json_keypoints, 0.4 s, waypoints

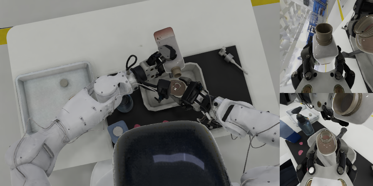R 338 -136 150, 60 72 -35, 77 -64 0, 62. L 432 -131 216, 35 -93 -12, -41 -3 -91, 60. Camera 160 20 1348, 15 -2 -99, -16 -99 0
{"right": {"points": [266.5, -222.1, 191.8, 307.1, -109.6, 149.9, 369.8, -161.7, 150.0]}, "left": {"points": [390.1, -20.0, 230.8, 415.7, -132.7, 179.2, 448.5, -130.2, 252.7]}}

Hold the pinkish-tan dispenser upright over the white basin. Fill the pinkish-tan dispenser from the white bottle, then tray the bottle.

{"right": {"points": [266.3, -221.8, 191.9, 322.7, -122.4, 150.0, 354.1, -148.5, 150.1]}, "left": {"points": [369.9, -20.5, 237.0, 412.1, -131.9, 211.8, 417.4, -131.6, 252.3]}}
